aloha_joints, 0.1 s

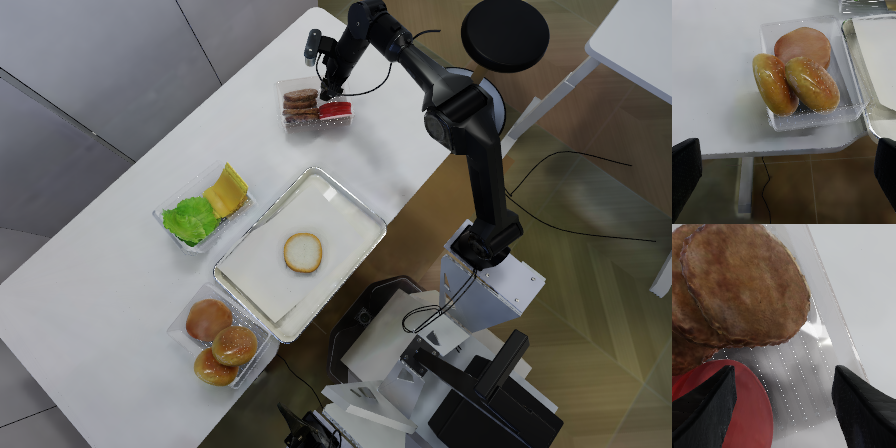R joints -13 134 -123 19 69 -48, 537 -331 71, 31 21 -93, 52 -86 -3, 57. L joints -5 0 -27 4 68 -5, 95 289 168, 80 3 -61, 0 -100 -6, 100. Camera 161 42 759, 16 -18 -97, -73 -68 1
[-0.089, -0.004, -0.471, 0.063, 1.195, -0.092, 1.00, -0.220, 2.339, -2.143, 0.338, 1.208, -0.834, 0.57]

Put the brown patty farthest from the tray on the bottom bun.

[-0.089, -0.004, -0.471, 0.063, 1.195, -0.092, 1.00, -0.193, 2.319, -2.183, 0.360, 1.175, -0.367, 0.97]
